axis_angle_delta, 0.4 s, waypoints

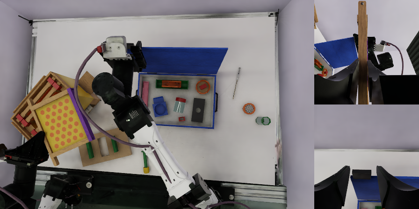R 536 -24 310, 98 0 -19, 0 -100 1, 48. L 256 226 339, 99 -12 7, -7 -1 100, 14. Camera 327 -194 896, 5 13 -99, 4 -99 -13

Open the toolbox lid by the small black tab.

right position: -3.6 -0.7 0.2; rotation: 0.49 0.87 -0.01 1.3; gripper: 6.0
left position: 0.0 0.0 0.0; gripper: 0.0
